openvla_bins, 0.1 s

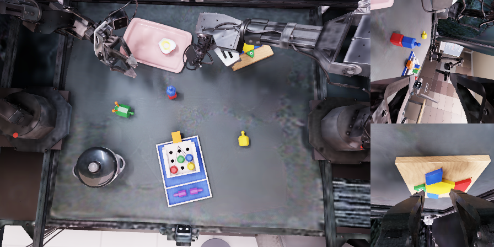R 159 -242 701, 47 -7 88, -40 -91 15, 33. L -141 -149 610, 81 58 8, 24 -22 -95, 54. Camera 708, 0 -15 -99

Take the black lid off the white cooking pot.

128 128 128 128 128 128 123 125 136 127 122 116 134 202
